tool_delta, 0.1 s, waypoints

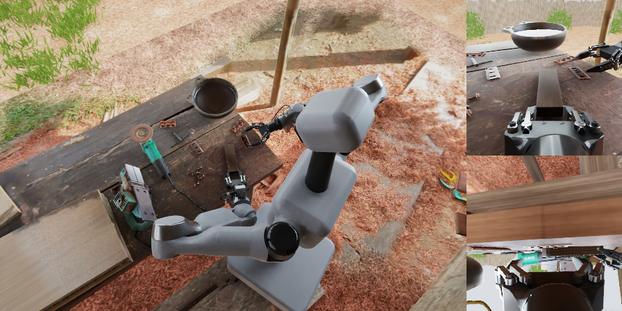R 73 1201 812, -90 26 -35, 36 -1 -93, 87. L 6 1216 637, -14 40 90, 99 0 16, 46. Camera 1228, 0 86 51, 100 -1 0

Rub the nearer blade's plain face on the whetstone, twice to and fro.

R490499497500499499501 L500500500499500500454
